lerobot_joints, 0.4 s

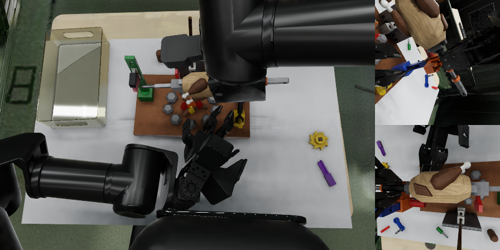R joints -117 -14 111 -103 -71 77 38, 417 -66 197, 4 -17 -98, 100 -2 5, 13. L joints -51 42 -98 -133 58 18 70, 374 -28 109, 87 -39 -30, -47 -84 -26, 20. Camera 137 8 821, 29 6 -96, 1 -100 -6
{"right_j1.pos": -116.9, "right_j2.pos": -13.8, "right_j3.pos": 111.0, "right_j4.pos": -102.5, "right_j5.pos": -71.5, "right_j6.pos": 77.3, "right_j7.pos": 38.5, "right_grip.pos": 12, "left_j1.pos": -51.1, "left_j2.pos": 41.6, "left_j3.pos": -98.1, "left_j4.pos": -133.5, "left_j5.pos": 58.0, "left_j6.pos": 17.6, "left_j7.pos": 69.9, "left_grip.pos": 19}

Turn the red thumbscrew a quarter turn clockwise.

{"right_j1.pos": -116.4, "right_j2.pos": -15.1, "right_j3.pos": 107.1, "right_j4.pos": -106.8, "right_j5.pos": -87.8, "right_j6.pos": 81.4, "right_j7.pos": 10.4, "right_grip.pos": 0, "left_j1.pos": -49.9, "left_j2.pos": 40.8, "left_j3.pos": -100.3, "left_j4.pos": -130.4, "left_j5.pos": 51.0, "left_j6.pos": 15.7, "left_j7.pos": 69.6, "left_grip.pos": 20}
